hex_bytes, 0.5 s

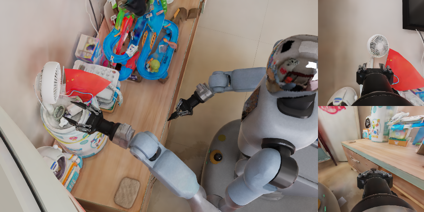R 48 1736 733, -77 47 -44, -50 0 87, 0. L -318 1267 574, -90 -11 41, 41 0 91, 59. Camera 1959, 0 91 42, 100 0 0

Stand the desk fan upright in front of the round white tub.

9347324837898316D4E228227FBBAC8048087FC6CD
